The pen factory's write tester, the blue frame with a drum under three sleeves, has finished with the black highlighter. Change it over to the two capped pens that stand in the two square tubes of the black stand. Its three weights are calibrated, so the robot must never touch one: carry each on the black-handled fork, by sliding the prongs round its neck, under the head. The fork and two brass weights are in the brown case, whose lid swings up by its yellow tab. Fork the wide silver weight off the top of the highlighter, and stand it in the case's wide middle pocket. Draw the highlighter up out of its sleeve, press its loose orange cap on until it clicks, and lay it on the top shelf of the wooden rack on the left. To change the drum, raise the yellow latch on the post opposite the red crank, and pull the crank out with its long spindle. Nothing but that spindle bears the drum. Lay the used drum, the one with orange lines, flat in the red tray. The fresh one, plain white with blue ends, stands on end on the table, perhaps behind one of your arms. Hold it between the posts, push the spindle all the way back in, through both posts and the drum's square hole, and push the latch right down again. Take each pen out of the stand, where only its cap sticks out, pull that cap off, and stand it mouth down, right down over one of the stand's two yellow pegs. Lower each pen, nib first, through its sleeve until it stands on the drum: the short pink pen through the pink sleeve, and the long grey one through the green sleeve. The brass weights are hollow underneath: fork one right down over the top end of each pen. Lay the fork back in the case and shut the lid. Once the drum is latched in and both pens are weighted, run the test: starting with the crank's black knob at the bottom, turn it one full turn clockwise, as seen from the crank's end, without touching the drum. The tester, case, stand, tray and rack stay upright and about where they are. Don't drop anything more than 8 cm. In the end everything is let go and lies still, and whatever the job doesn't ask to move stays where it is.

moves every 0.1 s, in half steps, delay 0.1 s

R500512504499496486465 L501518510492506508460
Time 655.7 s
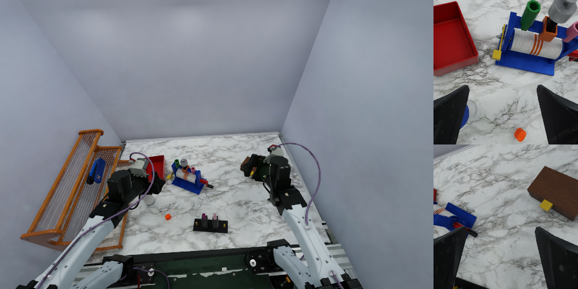C548 R541657364476538589592538509085 L430670357528543586596485476085

R501522510498492470465 L503538522481510515460
R501532514497488456474 L504554532473516522460
R501536516497486446500 L508548541472520526487
R503528516501484442500 L507532543476524527491
R507520518504484440500 L509526543478526527500
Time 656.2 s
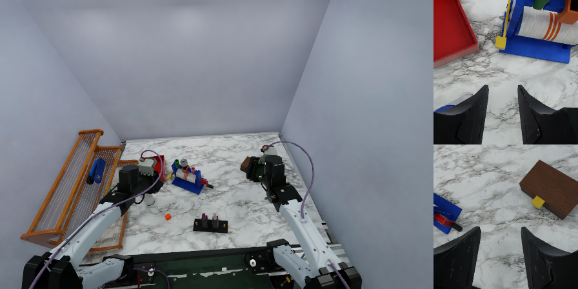C548 R540664365478546586597523513051 L430683361526561575596490474035

R511516521506484440500 L509532543476526525500
R509516523506484440500 L512540541476526525500
R509512525506484440500 L514536539483520517500
R509510525506484440500 L518530537491516512500
R508508527508484440500 L517510525500510506500
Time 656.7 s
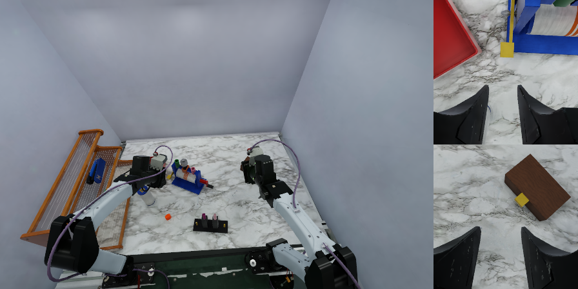C548 R540672367485555582597491524051 L430694368524576560594498465035

R508506529508484440500 L515490521506508502500
R508504531509484442500 L511474521510506501500
R506504532509486442500 L509472523510504501500
R506502534511486443500 L509472521510504501500
R506504534511484443500 L509470523510504501500
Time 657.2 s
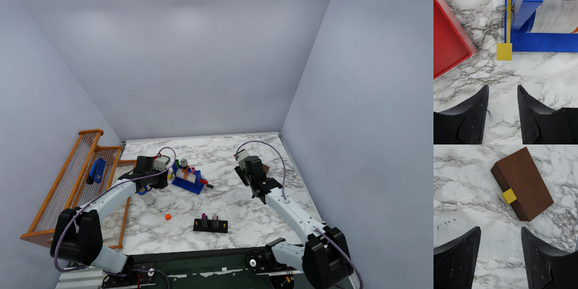C548 R541680369495561579585461535051 L431697368524579557593498463035

R506508532509484442500 L509472521510504501500
R508512531509486442500 L509472521510504501500
R506518528507486442500 L509472521510504501500
R506518526507484442500 L509472521510504501500
R506514526507484442500 L509472521510504501500
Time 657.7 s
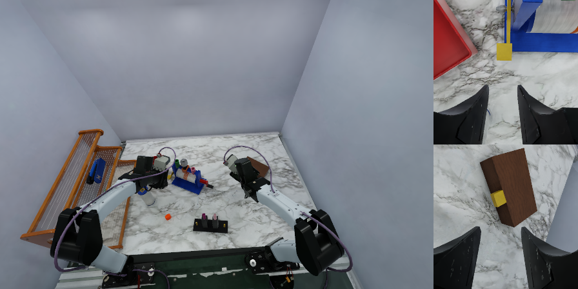C548 R542685373506561579563436544051 L431697368524578557593498463035

R504512526507484442500 L509474519510504501500
R502512528507486442500 L505482514506502500500
R502514528507486442500 L504492508
R504520526507488448500 L500494506
R505520524509490456500 L500498504
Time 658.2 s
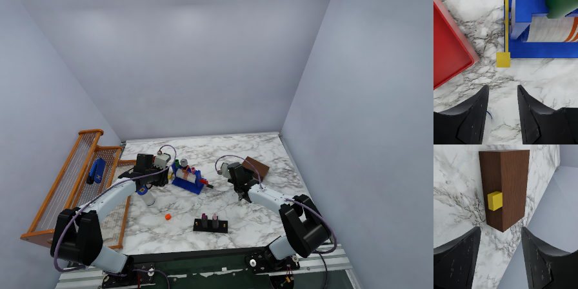C548 R542693376517559579533421551051 L432694371525576559592500461035

R503516522510492465500
R499502520511494477500
R497496518511496487500
R495494516512498493500
R497500514510500497500
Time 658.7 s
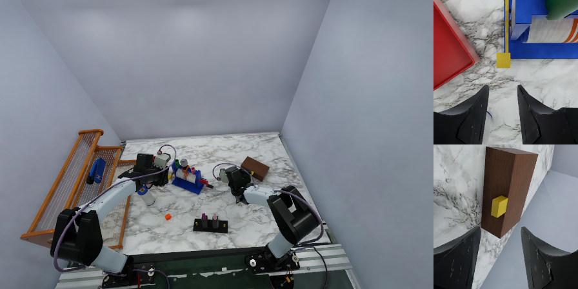C548 R543698379522555580517417553051 L432694371525576560592500461035

R499508510508502496500
R500510508506502496500
R502508508506502496500
R502504508506502496500
R504500506506502498500
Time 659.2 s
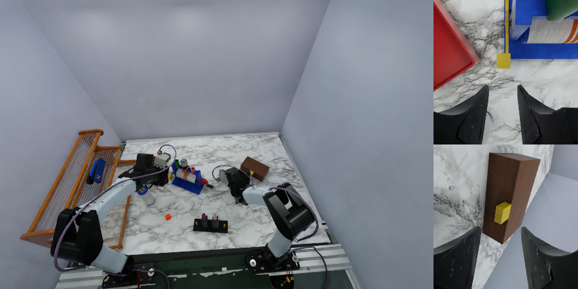C548 R543701380522554581515416552051 L432694371525576560592500461035

R504494506506504498500
R504492506506504498500
R504492504506504498500
R504492504506504498500
R504492504506504498500
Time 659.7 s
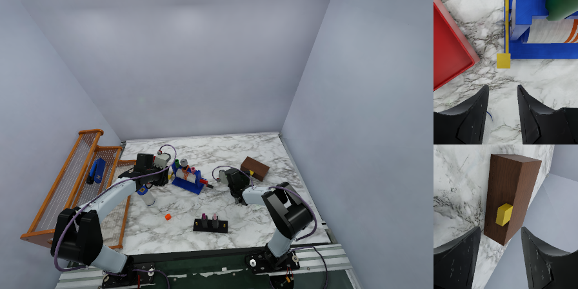C548 R543702380522554582515416552051 L432694371525576560592500461035

R504494504504504498500
R504494504504504498500
R504494504
R504494504
R502494504
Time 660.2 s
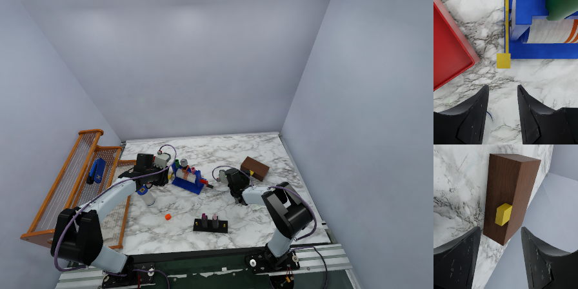C548 R543701380522553582515415551051 L432694371525576560592500461035

R502494504
R502494504
R502494504
R502494504
R502494504
R502494504
R500494502
R500496502
hold
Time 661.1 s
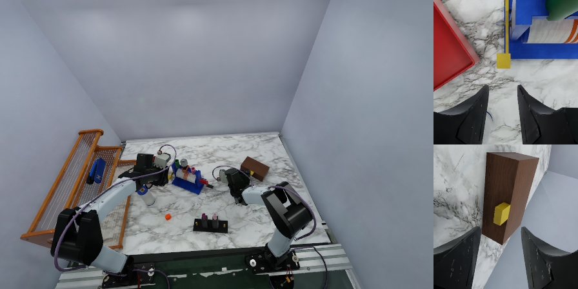C548 R543701380523552582515415550051 L432694371525576560592500461035

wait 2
R505508512 L504508506
R515518525 L507516514
R520524535 L511524521
R522524541 L513530523
R513510545504494502500 L515528525502502498500
R507496551506492504500 L514524527
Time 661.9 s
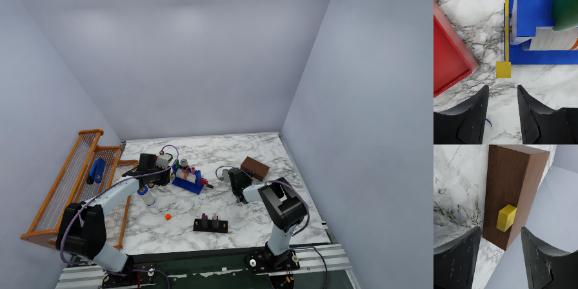C548 R550707383528553580515415551051 L434698374525577559592500461035

R499470548506490506500 L511514521
R493446544506490506500 L507504514
R490430539506492506500 L506498506
R492422532504492506500 L504496504
R500420530502492506500 L504498500
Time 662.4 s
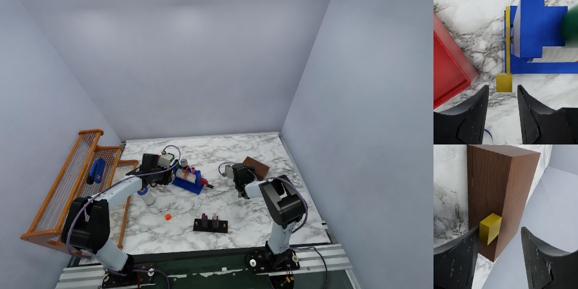C548 R552702389527552581514414550051 L434700376526576560592500460035

R504420532502492506500
R508422539502492506500
R511424543502492504500
R513430545504492504500
R517432547504492504500
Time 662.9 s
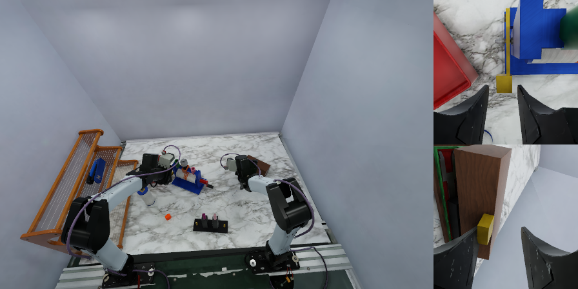C548 R554694394527552581515415550051 L435700377526576560592500460035

R517440547504492504500
R519446549502492504500
R519456549502492504500
R517466549500492502500
R513480549498492502500
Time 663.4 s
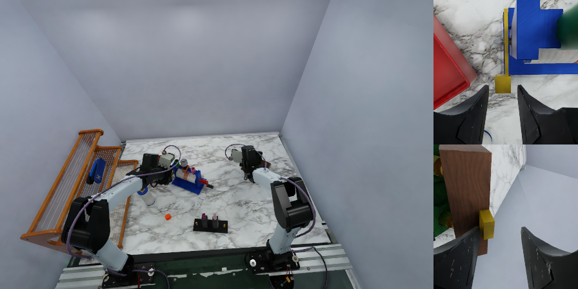C548 R561685403527550582516414548051 L435700376526576560592500460035

R513486549498492502500
R511492547498490502500
R511494543498490504500
R504494532498490504500
R502498530498492504500
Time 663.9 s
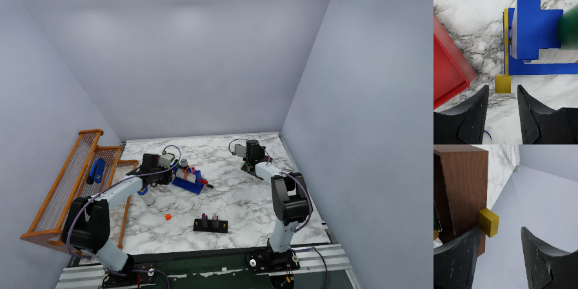C548 R566684409527550582515414548051 L435700376526576560592500460035

R500500528498492504500
R500500528498492504500
R499498522498492504500
R497500520498492504500
R499500520498494504500
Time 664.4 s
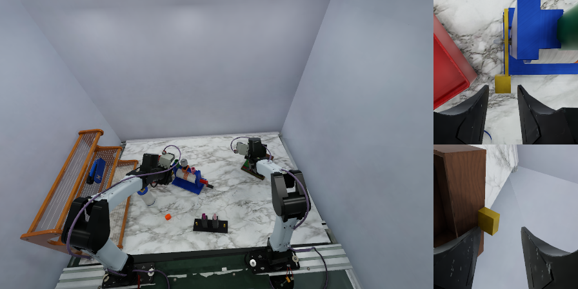C548 R568684412527550582515414548051 L435700376526576560592500460035

R501502524498494504500
R501502524498494504500
R497500520498492504500
R493498514498492504500
R491498510500492504500
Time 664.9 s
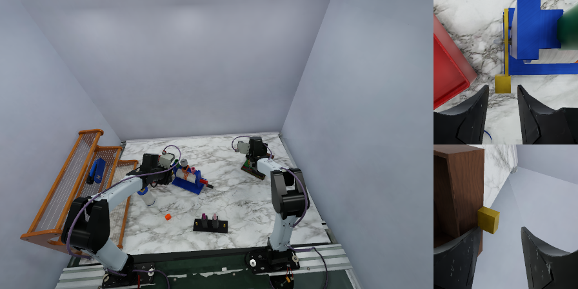C548 R570685415527551582515414548051 L435700376526576560592500460035

R491498510500494504500
R491498510500494504500
R491498510500494504500
R491498510500494504500
R491498510500494504500
R491496510500494504500
R491498510500494504500
R492496508
R492496506
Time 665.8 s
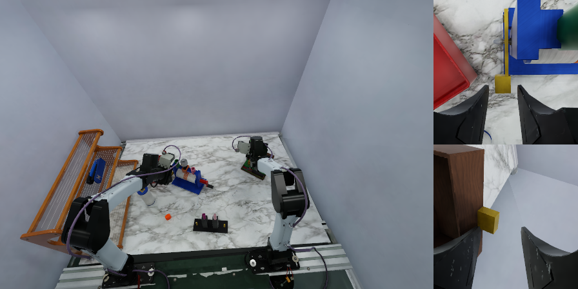C548 R570685415526551582515414549051 L435700376526576560592500460035

R492496506
R492496506
R494496506
R494496506
R494496506
R492496506
R492496506
R494496504
R496496502
hold
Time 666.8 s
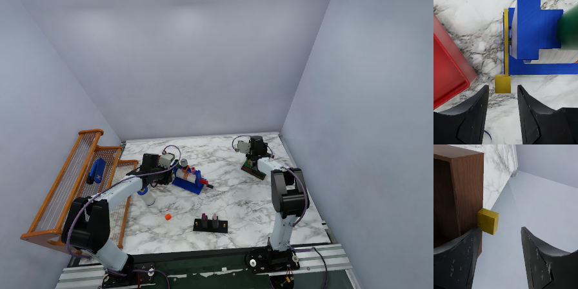C548 R569685416524551582515414549051 L435700376526576560592500460035

hold
hold
hold
R493490478496500502479 L500500500500500500479
R485482455490500505480 L500500500500500500479
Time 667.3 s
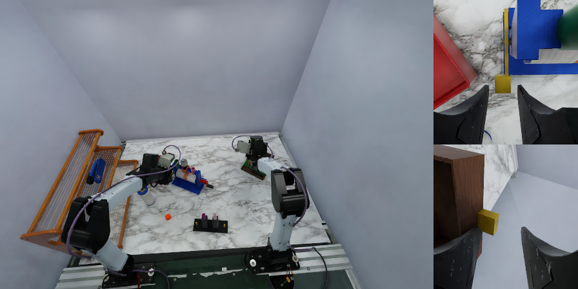C548 R569685416524552582515414549048 L435700376526576560592500460032

R474474436489494519485 L500500500500500500485
R464458424490490531500
R468462430493488544500
R478488437491488548500
R491524443485490549500 L498488502496498504506
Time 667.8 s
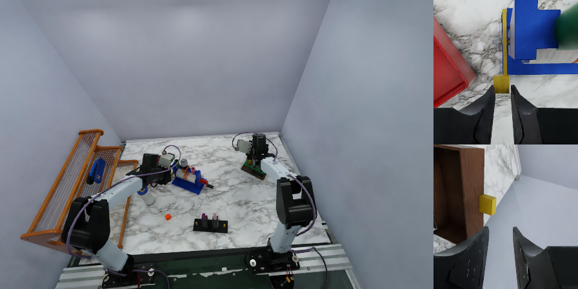C548 R564676408510556582524418552030 L435700376527576560592499460018

R501546444481492549500 L500476502490500505500
R503548446481492549500 L502466504486500507500
R497536448485490549500 L502458506481500509500
R489528449487488551500 L503462510481500509500
R483528447485486555500 L503468512479500509500
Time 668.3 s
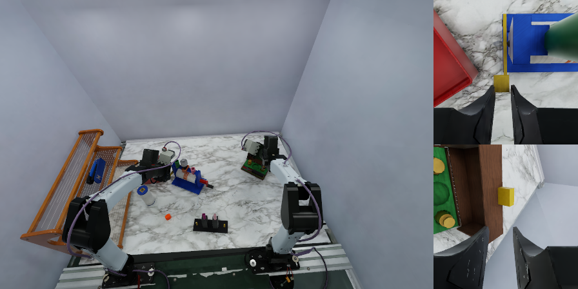C548 R568681403495563578540430559030 L435695377524579556592500461018

R475532444485484557500 L505468516479500509500
R471536442482482559500 L507464520481500509500
R470536440482482559500 L509460525484500507500
R467532442482482561500 L510460529486500507500
R465532442482482561500 L510464529486500507500
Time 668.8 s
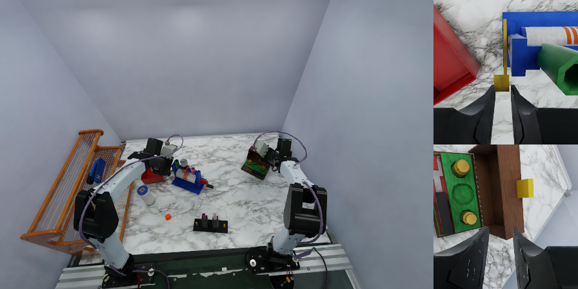C548 R570685398472563573554448566030 L436690379520587545592499461018

R464534440480480563500 L510468531486500507500
R464540438478480563500 L509478523490500505500
R464546438476478565500 L505486516
R462552438474478565500 L503492512
R462550436474478567500 L503492512
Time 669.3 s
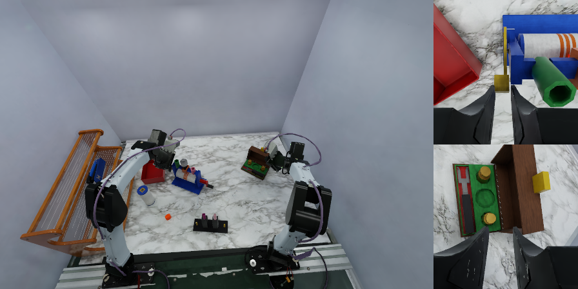C548 R570687392449555567561469572030 L438686382517591538592500461018

R457548441478480561500 L505492512
R457542449483482555500 L505492512
R458536457487484545500 L505492512
R458534463490486535500 L503492512
R462532468490490525500 L505492512
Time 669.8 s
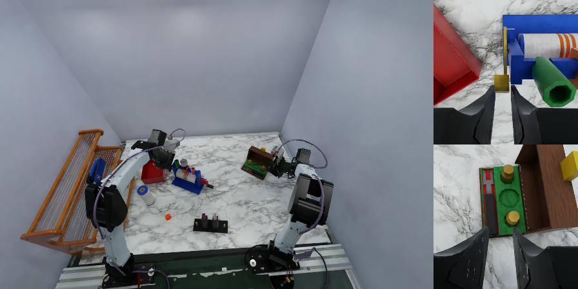C548 R569694387432544559562491578030 L438686382517591538592500461018

R464530472493492520500 L503492510
R469530478495494516500 L503492510
R471530482495494514500 L503494510
R471534482493494514500 L503492510
R471528482493494514500 L503494510
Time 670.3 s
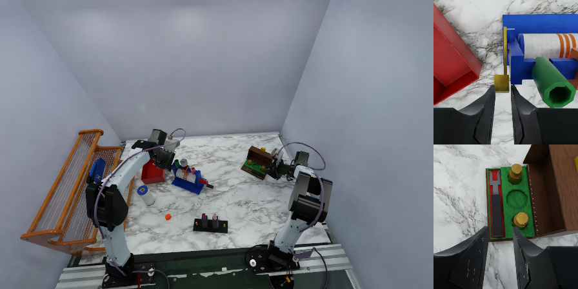C548 R568697386430542557561494579030 L438686382516591538592500461018

R469522480493494514500 L503492510
R469516478493494514500 L503492510
R469514476493494514500 L503492510
R469514476493496514500 L503492510
R469514474493496514500 L503492510
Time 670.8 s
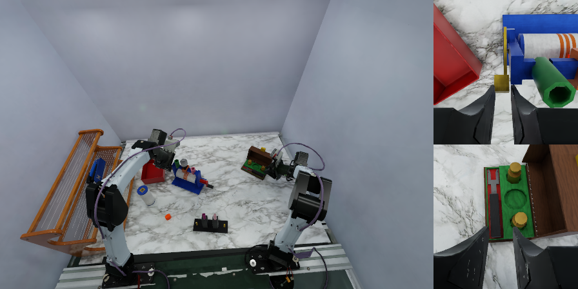C548 R568699387429542557561494579030 L438686382516591538592500461018

R469514474491494513500 L503492510
R471512476493494514500 L503494510
R471510478493494512500 L503494510
R471510478493494512500 L503494510
R471510478493494512500 L503494510
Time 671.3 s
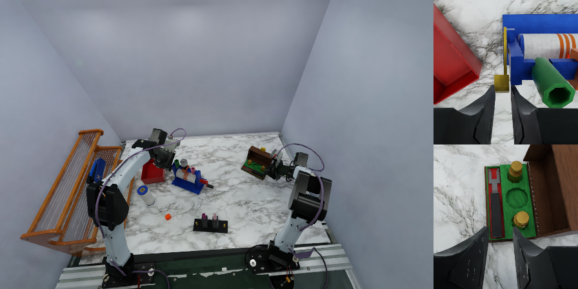C548 R567699387429541557561495579030 L438686382516592537592500461018

R471510478493494512500 L503494510
R471510478493494512500 L503494510
R475510478493494512500 L503494510
R483506483493496510500 L504494508
R493502490496498506500 L502496508
R494502492 L502496508
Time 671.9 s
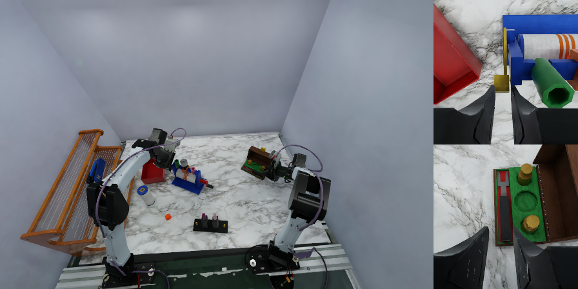C548 R564700385427540555559498581030 L438685382516592537592500461018

R496504492 L502496508
R496504494 L502496508
R496504492 L502496508
R496504494 L502496508
R496504492 L502496508
R496504494 L502496508
R496504494 L502496508
R496504492 L502496508
R496504494 L502496508
R496504494 L502496506
R496504494 L502498506
R496504494 L502498506
R496504492 L502498506
R500502502498496504500 L502498506504500498518
R503502510498492504500 L502498506504500498518
R505500512500492502500 L498502494498502500515
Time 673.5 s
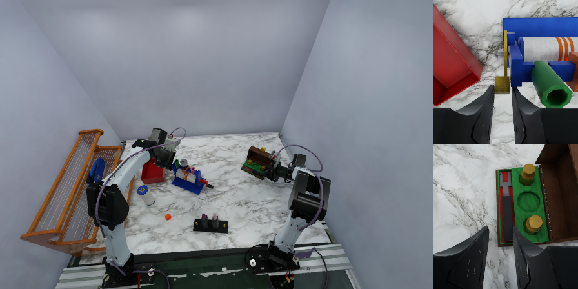C548 R564701384425539554559501581030 L438685383516591539592500461027

R507492514502494498500 L499508480492502500500
R505484510506496496500 L500486468492506498500
R506482508506496496500 L499464458490508495500
R507482512508498496500 L499434458501510488500
R507482512508498496500 L497410458507512480500
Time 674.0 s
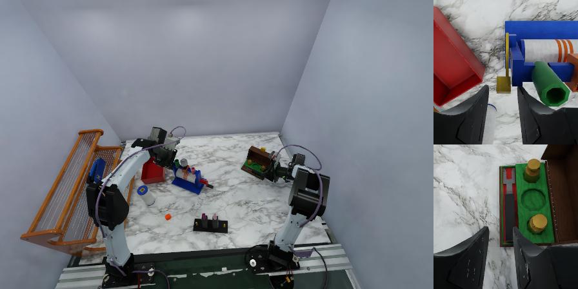C548 R563702384423540551557505582030 L438682384517590541592501460035

R507484512508498496500 L493420453507510480500
R507484512508498496500 L487418449509510477500
R507484512508498496500 L479426451510510475500
R507484512508498496500 L479446451505510476500
R507484514508498496500 L479450447504510474500
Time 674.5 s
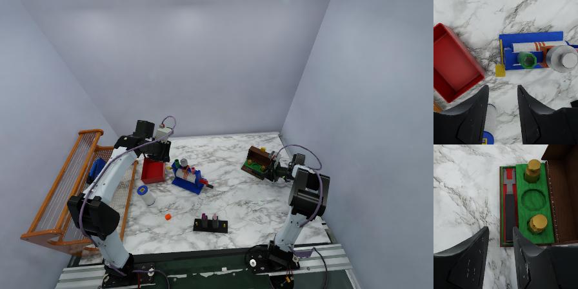C548 R563702384423540550557504582030 L438662383530579554590496456035

R507484512508498496500 L481456443502512474500
R507488510506500498500 L485474445497512478500
R506490508 L487468445502514474500
R506490508 L491462445506518470500
R506490508 L497474450502518474500
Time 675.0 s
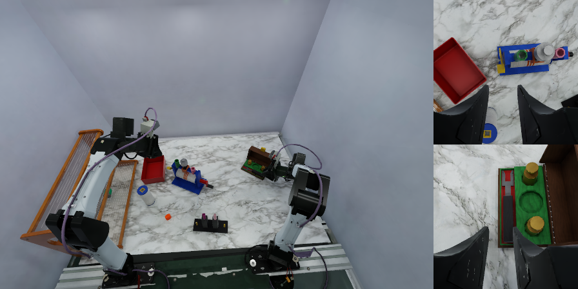C548 R564702385423539551556503583030 L434647379543565563587489452035

R506490508 L495482450508520472500
R508490508 L499494448514526471500
R506490508 L497518446518530471500
R506490508 L493526449526532471500
R506492508 L499540454533536476500
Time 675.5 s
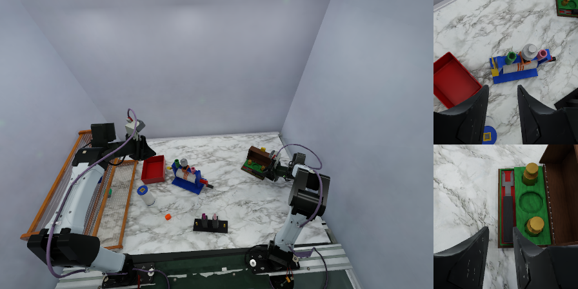C548 R564701385423539551556503583030 L431640374557548567581484443035

R508492508 L501554458537538478500
R508492508 L502560462535538480500
R508492508 L502556466533536484500
R506492506 L504546470529532486500
R506492506 L506538472519526489500
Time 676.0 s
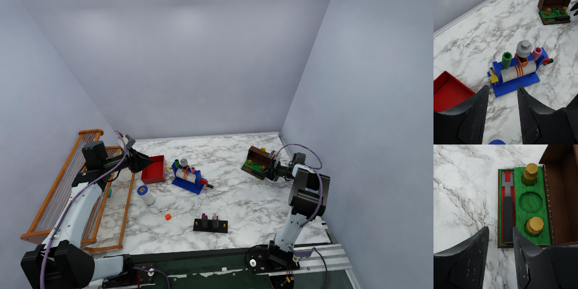C548 R564701385423539551556503583030 L428647369571525566569491428035

R506494506 L506536470515522491500
R506494506 L504538468508518492500
R506494506 L500548466504516492500
R506494506 L500554466501514490500
R506494506 L498556468499514490500
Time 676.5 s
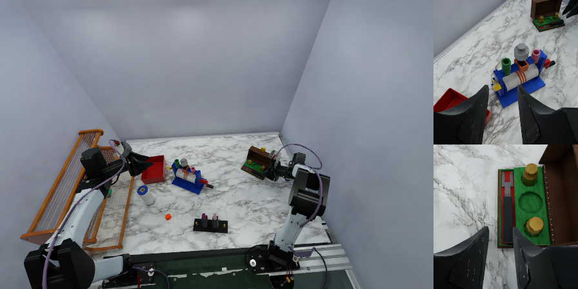C548 R564701385423539551556503583030 L428647368578513561562503421035

R506494506 L500558468497514490500
R506494504 L500550470492512492500
R504496502 L502546474487508491500
L503546476483506491500
L501550476479504491500
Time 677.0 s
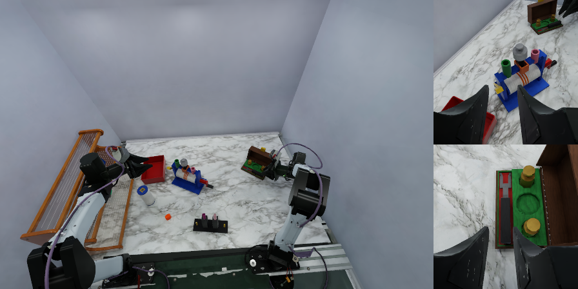C548 R564701386423539551556502583030 L428648367581506558557510419035

L501556476477502491500
L501558476475502490500
L499558476472502492500
L499556478472502492500
L499556478472502492500
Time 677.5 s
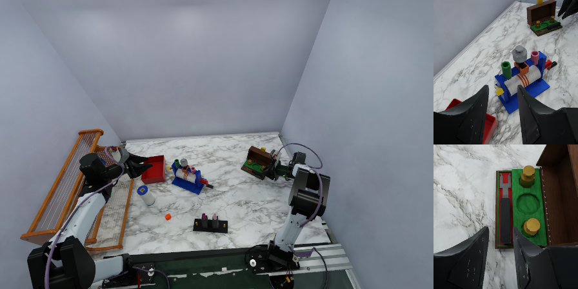C548 R564701386423539551556501583030 L428647367582505558557511418035

L499556478474502492500
L499556478474502492500
L499556478474502492500
L499556478474502492500
L499556478474502492500
L499552480474500492500
L501540484478500493500
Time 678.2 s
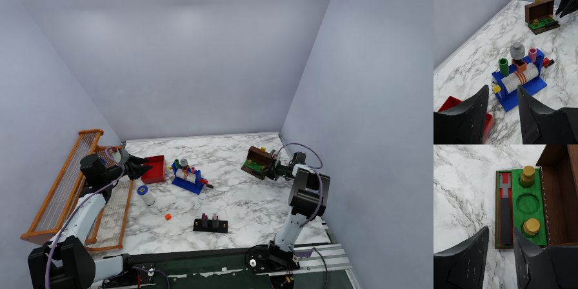C548 R564700386423539551556501583030 L428650366582507557557507418035

L503522490486500495500
L502512492492500498500
L502512492492500498500
L502512492492500498500
L502510494492500498500
L502510494492500498500
L500510494492500498500
L502510494492500498500
L502510494492500498500
R498506502500500500494 L500508494494500498500
R496514502500500500494 L502508494494500498500
R496520504500500500495 L500508494494500498500
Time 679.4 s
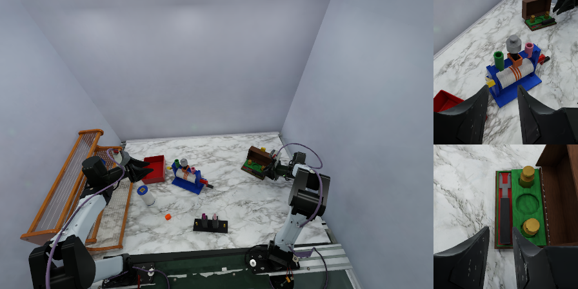C548 R564700386423539551556500583027 L428653365582508557557503418035

R496528502 L500508494494500498500
R494536498 L500508494494500498500
R490544493492500504500 L502508494494500498500
R490544491490500503500 L502508494494500498500
R488548491488500505500 L502508494494500498500
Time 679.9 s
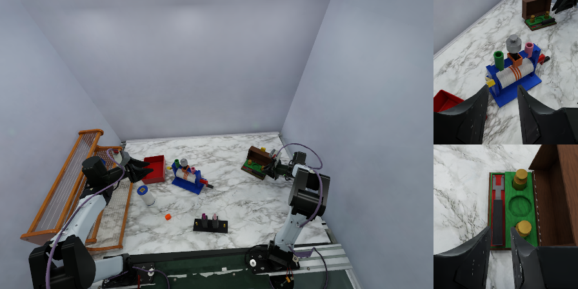C548 R565700388424538553556495583025 L428654365582508557557502418035

R489552489488500505500 L502506494494500498500
R487552487486500505500 L502506494
R487554487486500505500 L502504496
R489552487486500505500 L500502496
R489550487486500505500 L502502496
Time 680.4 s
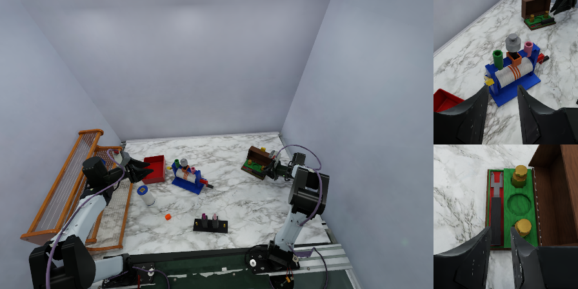C548 R565703389424538554556494583025 L428654364582508557557501418035

R487546485486500505500 L500502496
R487542485486500505500 L500502496
R487538485488500505500 L500502496
R487538487488500505500
R487538485486500505500
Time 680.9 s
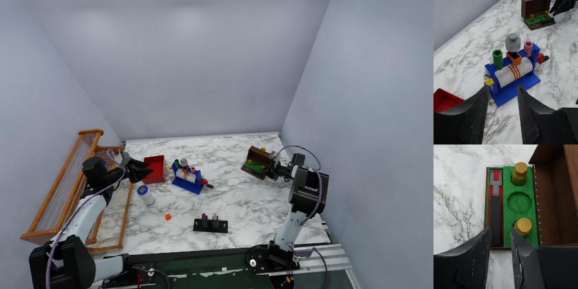C548 R565704389424538554556494583025 L428654364582509557557501418035

R487536485486500505500
R487536485486500505500
R487538485486500505500
R487536485486500505500
R487538485486500505500
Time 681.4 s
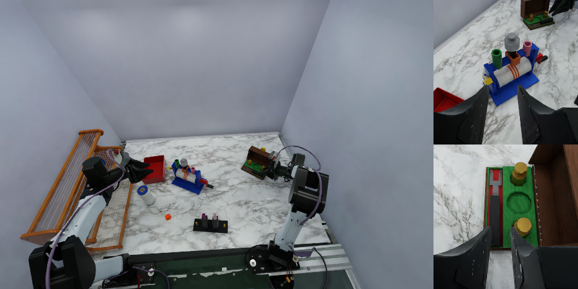C548 R565704389424537554556494583025 L428654364582509557557500418035

R487536485486500505500
R487536485486500505500
R487536485486500505500
R487536485486500505500
R487536485486500505500
R487534485486500505500
R491524489490500503500
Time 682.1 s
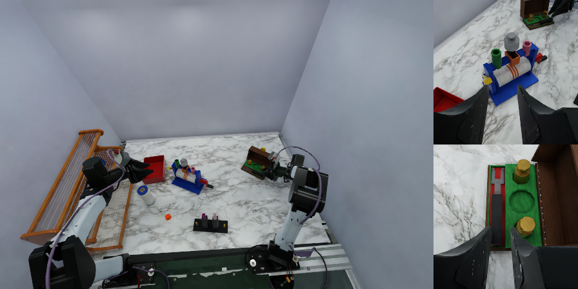C548 R564706388424538553556497583025 L428654364582509557557499418035

R496512496494502502500
hold
hold
hold
hold
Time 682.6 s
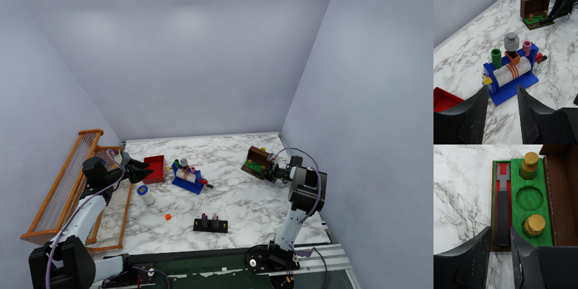C548 R563708387423538551556500583025 L428654364582509557557499418035

hold
hold
hold
hold
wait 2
R502500500500500498475
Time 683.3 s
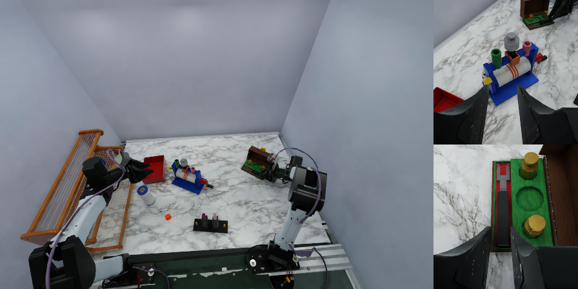C548 R563709387423538551556501583025 L428654364582509557557499418035

R502500500500500498475
R502500500500500498484
R502500500500500498486
R502500500500500498486
R502500500500500498486
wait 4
R502486502504500498490
R504472504508500496490
R504460504508502496490
R506448504508504494490
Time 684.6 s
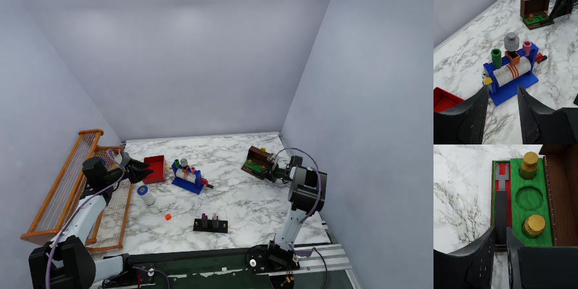C548 R563709387424539552556500583015 L428654364582509557557499418035

R503424510508508494490
R501404518510514497490
R475402509512520499490
R450410497512524503490
R439430486510522505490
